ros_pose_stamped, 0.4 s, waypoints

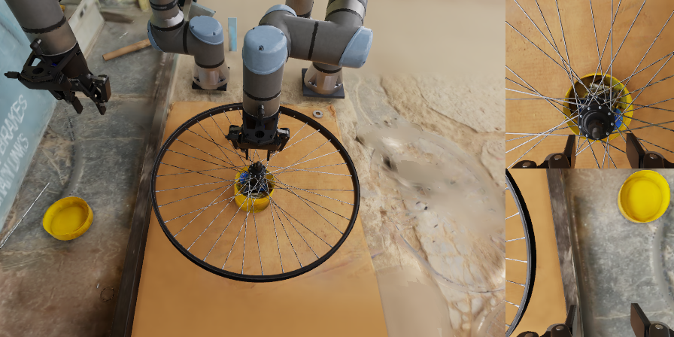R 504 -421 302, 0 0 -100, 1 -100 0, 53. L 544 -18 216, -1 0 -100, 1 -100 0, 50. Camera 1025 -19 831, -58 -1 -81, -6 100 3
right_pose: {position: {x: 0.5040, y: -0.4214, z: 0.3020}, orientation: {x: -1.000, y: -0.003, z: 0.000, w: 0.001}}
right_gripper: {position: 0.0528}
left_pose: {position: {x: 0.5442, y: -0.0177, z: 0.2160}, orientation: {x: -1.000, y: -0.004, z: 0.003, w: 0.000}}
left_gripper: {position: 0.0499}

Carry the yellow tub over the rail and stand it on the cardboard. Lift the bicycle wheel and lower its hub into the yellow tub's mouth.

right_pose: {position: {x: 0.5040, y: -0.4217, z: 0.3022}, orientation: {x: -1.000, y: -0.003, z: 0.000, w: 0.001}}
right_gripper: {position: 0.0523}
left_pose: {position: {x: 0.5435, y: -0.0178, z: 0.3077}, orientation: {x: -1.000, y: -0.004, z: 0.000, w: 0.001}}
left_gripper: {position: 0.0706}
